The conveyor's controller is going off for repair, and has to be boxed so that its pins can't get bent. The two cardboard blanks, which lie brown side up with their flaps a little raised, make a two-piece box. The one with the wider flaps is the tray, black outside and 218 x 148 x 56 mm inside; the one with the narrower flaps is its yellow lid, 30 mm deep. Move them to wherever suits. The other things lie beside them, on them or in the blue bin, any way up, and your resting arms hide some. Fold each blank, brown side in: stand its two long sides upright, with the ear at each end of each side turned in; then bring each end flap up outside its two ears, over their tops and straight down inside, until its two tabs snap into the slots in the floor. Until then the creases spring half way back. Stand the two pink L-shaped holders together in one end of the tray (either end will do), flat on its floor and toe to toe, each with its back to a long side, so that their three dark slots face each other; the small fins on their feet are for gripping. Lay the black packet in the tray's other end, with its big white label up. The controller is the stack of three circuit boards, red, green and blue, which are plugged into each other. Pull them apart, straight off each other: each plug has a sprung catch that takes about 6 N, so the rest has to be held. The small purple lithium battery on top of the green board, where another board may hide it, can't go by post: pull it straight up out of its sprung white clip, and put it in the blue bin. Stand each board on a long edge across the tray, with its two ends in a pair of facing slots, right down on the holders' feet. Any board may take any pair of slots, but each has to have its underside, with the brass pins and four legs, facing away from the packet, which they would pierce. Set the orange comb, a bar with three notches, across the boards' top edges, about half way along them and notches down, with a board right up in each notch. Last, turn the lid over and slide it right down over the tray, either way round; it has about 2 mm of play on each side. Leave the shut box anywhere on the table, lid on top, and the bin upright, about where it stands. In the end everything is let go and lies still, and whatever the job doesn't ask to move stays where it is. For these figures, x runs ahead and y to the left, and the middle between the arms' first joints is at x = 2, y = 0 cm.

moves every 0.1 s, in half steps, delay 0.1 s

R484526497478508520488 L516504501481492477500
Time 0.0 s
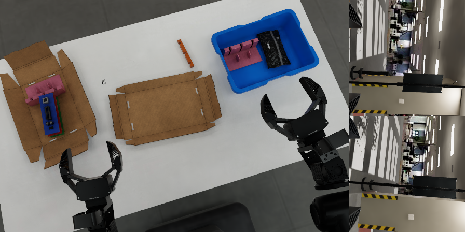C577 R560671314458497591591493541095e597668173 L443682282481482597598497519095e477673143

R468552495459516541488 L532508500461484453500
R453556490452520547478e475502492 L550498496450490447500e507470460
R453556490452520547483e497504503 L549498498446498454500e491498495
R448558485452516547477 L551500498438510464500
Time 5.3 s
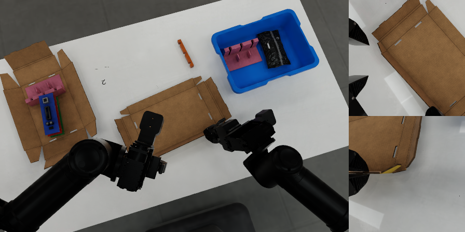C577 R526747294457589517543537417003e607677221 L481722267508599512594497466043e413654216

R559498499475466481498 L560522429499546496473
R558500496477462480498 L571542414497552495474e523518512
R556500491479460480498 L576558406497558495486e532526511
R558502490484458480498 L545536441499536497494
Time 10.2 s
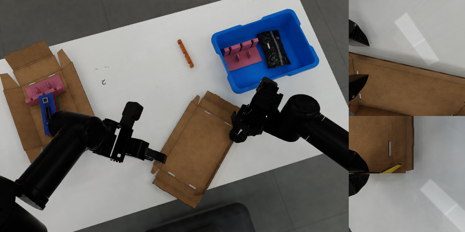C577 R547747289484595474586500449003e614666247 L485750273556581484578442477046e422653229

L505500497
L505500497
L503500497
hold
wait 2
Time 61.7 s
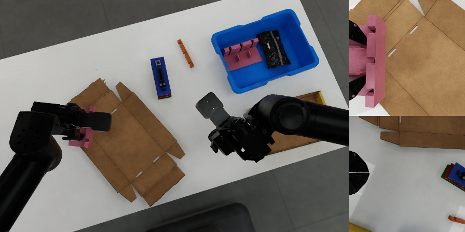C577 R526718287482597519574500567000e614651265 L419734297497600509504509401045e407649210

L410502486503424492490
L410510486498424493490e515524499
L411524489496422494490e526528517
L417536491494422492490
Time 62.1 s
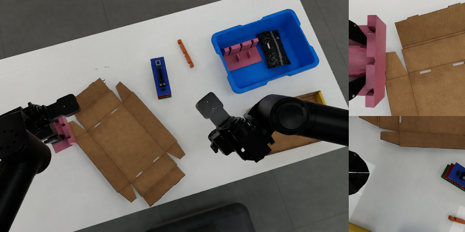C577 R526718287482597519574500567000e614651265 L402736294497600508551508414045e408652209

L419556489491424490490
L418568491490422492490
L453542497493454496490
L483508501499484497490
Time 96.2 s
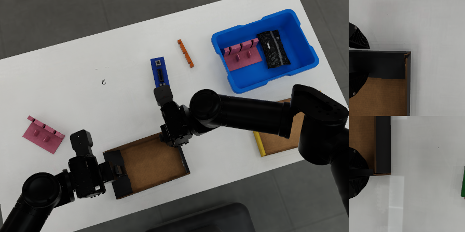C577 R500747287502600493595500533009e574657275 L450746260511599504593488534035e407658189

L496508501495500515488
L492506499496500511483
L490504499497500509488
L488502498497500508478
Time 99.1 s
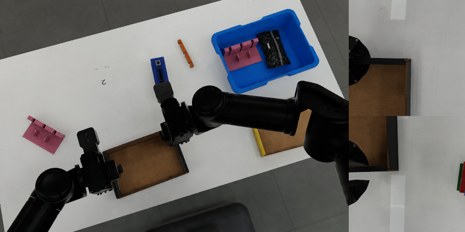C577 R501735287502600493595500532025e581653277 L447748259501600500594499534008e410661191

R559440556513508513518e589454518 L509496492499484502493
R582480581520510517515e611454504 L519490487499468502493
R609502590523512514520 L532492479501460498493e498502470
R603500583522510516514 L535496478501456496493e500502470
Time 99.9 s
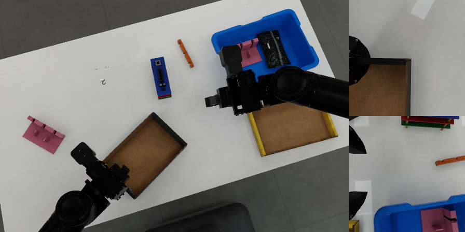C577 R535728318484597521597511523061e615640273 L454747255498600500566501575008e413664183

R603506588518504502517e543486472 L553498493499456496493e531528496
R610508588517502499512e534492475 L550500496501456498493e534528505
R606510587515502499515 L556498502501458498493
R610512588514502496510 L558498503499458496493
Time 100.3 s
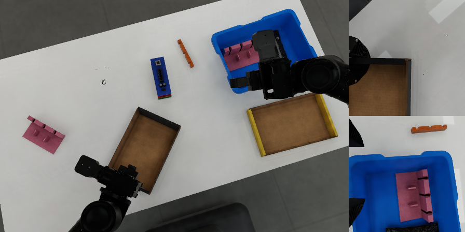C577 R558729338483592535597509524080e623636268 L464747254498600500534500594008e421671182

R608514587511500493508 L552504501499464496493
R612516588509500492500 L542510500499472497493
R607520589505502491500 L527506503500486500493
R604526586503502491500 L511498506
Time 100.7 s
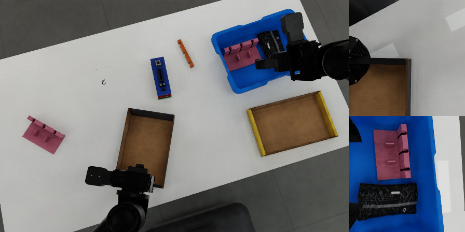C577 R578732354486590541597504525088e623635269 L471748254500600500515500599008e428676184

R559516552502500494500 L506498502e489494515
R523506514e491510501 L504498501e490494511
R494502500e497510497 L503498503
R494502500 L504500501
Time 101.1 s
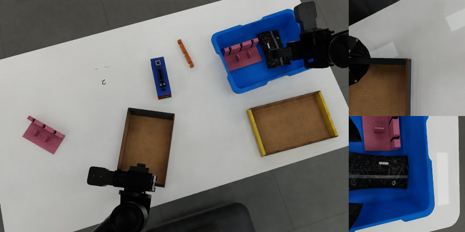C577 R588734363489590542597500525088e619636272 L471748254499600500514500599008e427675186

R496502499 L504500501
R496502499
hold
hold
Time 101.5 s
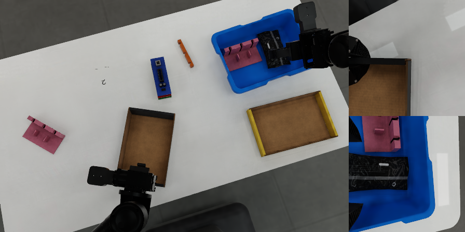C577 R588735362489590542597500525088e619636272 L471748254500600500514500599008e427675186

hold
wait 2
R500530500500502500500 L500500500500500500517
R501560503500504500500 L500500500500500500517
R501552498 L500500500500500500514
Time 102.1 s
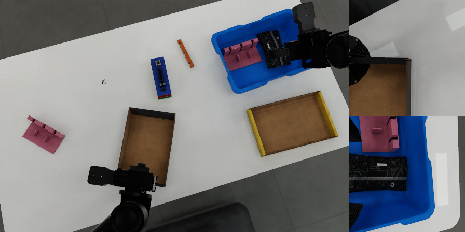C577 R587738363489590542597500525088e617638272 L472748254500600500514500599014e427675187

R504546499 L500500500500500500506e482488517
R504550508502502501500 Le478484522
R502552501 L495468503
R504536501 L498446499
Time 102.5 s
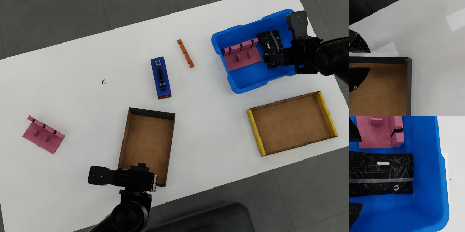C577 R587749364489590542597501524088e611643273 L472746254500600499514501599024e423673191

R504522506 L499442504
R501512503 L495466503
R502504501 L496472501
L496474492e472464539
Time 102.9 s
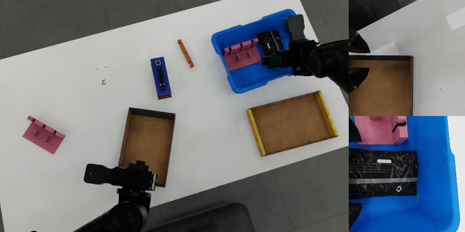C577 R587752364489590542597501523088e608645274 L472737254500600500514500599024e418667198

L494472498
L492478497
L493484496
L491486495
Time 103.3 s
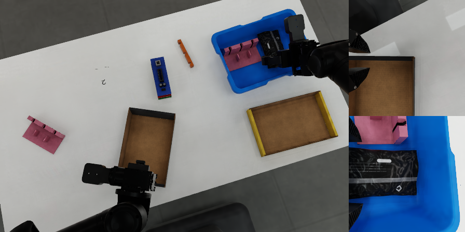C577 R587752364489590542597500523088e608645274 L473732255500600501515499599024e415663203

L491488495
L491488495
L492488493e483470526
L490494492e483470524
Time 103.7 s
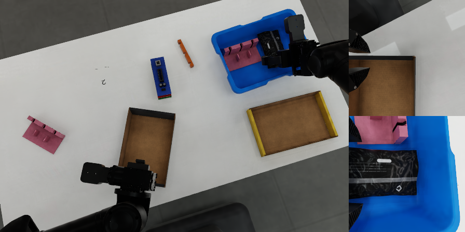C577 R587752364489590543597500523088e608645274 L473729255501600501515499599024e413660206

L489498496
L489502494
L490504492
L490504492
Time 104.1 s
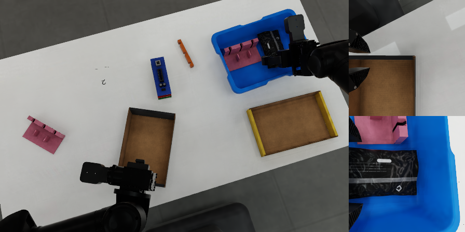C577 R587752364489590543597500523088e608645274 L473728255501600501515499599024e412658209

L490504492
L493502496
L496502499
hold
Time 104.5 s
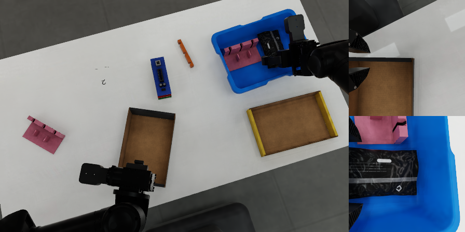C577 R587752364489590543597500523088e608645274 L472729254500600500514500599024e412657209

hold
R500500500500500500465
R500500500500500500465
R500500500500500500470
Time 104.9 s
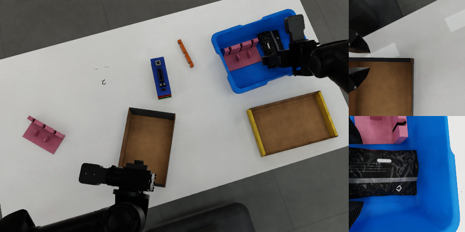C577 R587752364489590543597500523068e608645274 L472729254500600500514500599024e412657209

R500500500500500500485
R501500498500500500488
R501500498500500500488
R500502500500500500488
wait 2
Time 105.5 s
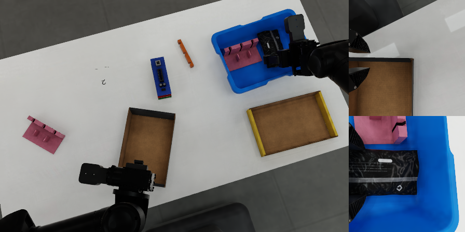C577 R587752365489590543597500523065e608645274 L472729254500600500514500599024e411657209

hold
hold
R500468500 L509464522528508493517
R500436500 L519428544555514487517
R497412508 L526428541561518483524
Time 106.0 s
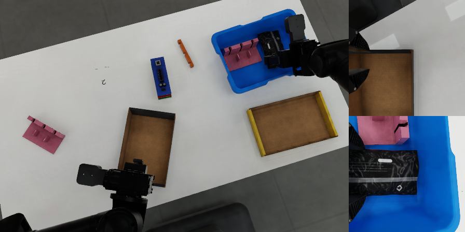C577 R589747363491590542597500523065e611643273 L473721261504598521518479596037e408655204

R493410508 L530446536561518483516
R485410501501498504490 L526460536561518481519
R480408495500498506490 L526470534558518479513
R446410471497494520490 L520478534556518479518
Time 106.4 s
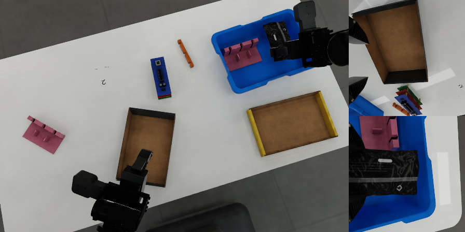C577 R587733363489590541597501523065e619636271 L478712270520579557524439576056e402651191

R417412446494490532490 L521480539558518478513
R402426427489486539490 L518488542555518476519
R395436422488486542490e534494467 L519492544553520474513
R397450419487488544490e527504469 L517494550553520469514
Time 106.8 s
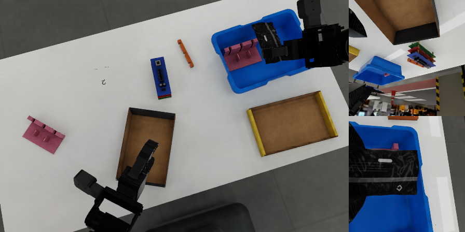C577 R571717351466588534593525528065e628630267 L484706279542542580517409539076e400647183

R393456417486488548490 L520500553551522467509
R396466414484490547490 L524500561548522464507
R394470415483492549490 L523500569543520460500
R392476413481494549490 L512502546525512477500e542550539
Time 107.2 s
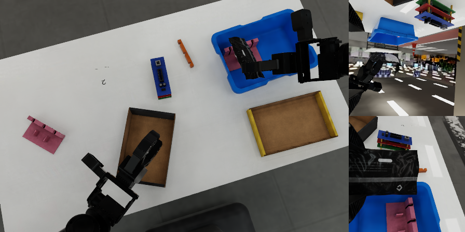C577 R546708332432570519572562529065e632632261 L490703291562491578489401498088e404654189

R395480412481496549490 L500506519506502496500e518520508
R393482411481498549490 L497504501
R389486405480498548490e489558477 L505502497
R389490405480500548490e482570473 L503502497
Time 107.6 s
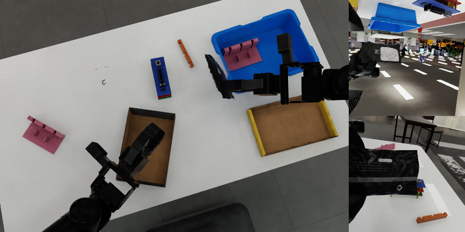C577 R524705314411545510546586520065e631639257 L490704294562488577487401495088e408659193

R389488410480502548490 L503502497
R391492410481504544490 L503500497
R390492408481504542490 L503500499
R434496440487502525490
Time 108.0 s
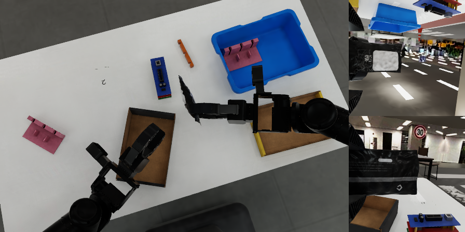C577 R505704299402519510520598508065e627651252 L490704294562488577487401495088e408659193

R478496478496500507490
R500494506
R499494504
R499494504
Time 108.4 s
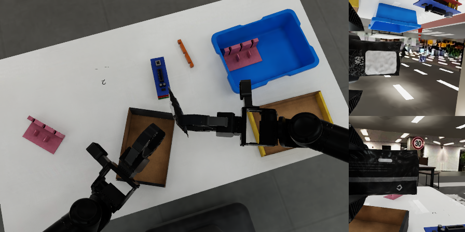C577 R499704294401513509514599504065e624656250 L490704294562488577487401495088e408659193

R499494504
R499494502
hold
hold
hold
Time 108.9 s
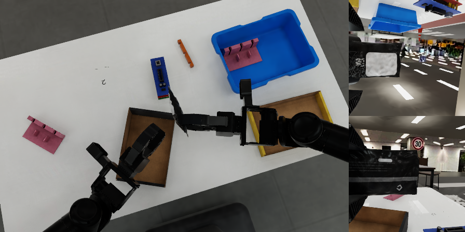C577 R499703294401513509513599505065e624656250 L490704294562488577487401495088e409659193

hold
L514498522
L523494539
L519488542
L513490536
L513492530499500502500
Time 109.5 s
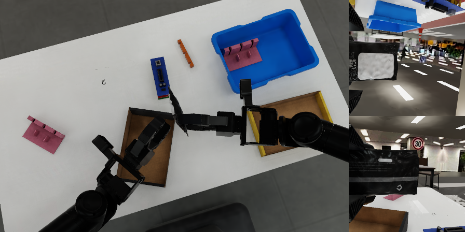C577 R499703294401513509513599505065e624655250 L494704299562489577487401496088e411661197

L512490527
L507490523
L504494514
L502494511
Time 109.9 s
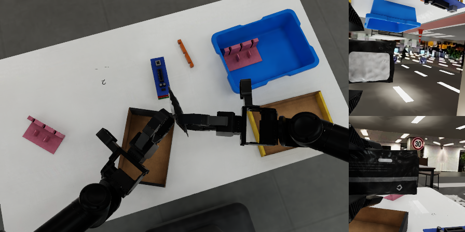C577 R499703294401513509513599505065e624655250 L497703304563489577488401496088e413662200

L504494514
L507492517
L507494517
L506494515
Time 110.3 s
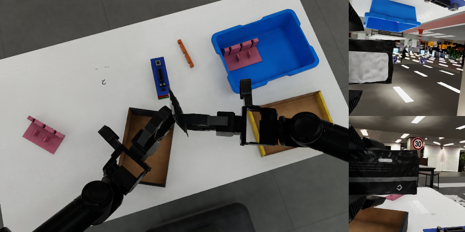C577 R499703294401513509513599505065e624655250 L498703305563489577488401497088e414663201

L501494511
L497496508
L496496505
L499496504
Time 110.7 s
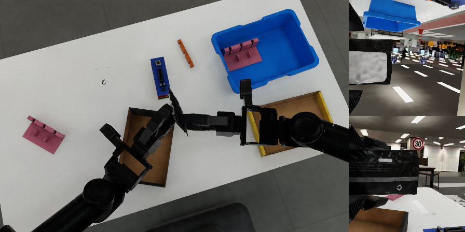C577 R499703294401513509513599505065e624655250 L499703307563489577488401496088e414663202

L497496503
L497496503
L499496504
L499496504
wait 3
